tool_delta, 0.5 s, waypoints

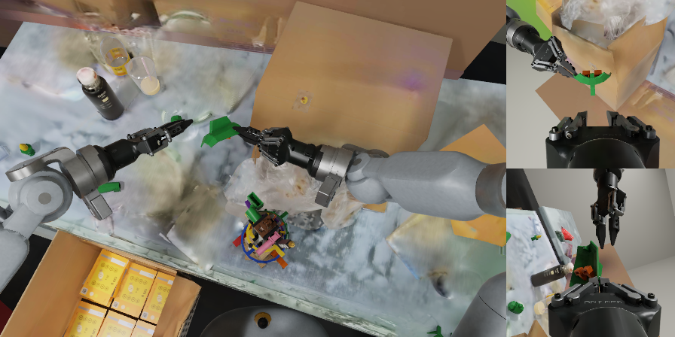R -35 763 365, -91 7 41, 8 -94 33, 3. L -140 729 365, 73 32 60, -60 72 35, 32. Camera 1158, 0 94 34, 100 0 0

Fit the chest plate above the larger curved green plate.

R500505511496497502497 L500500500500500500499
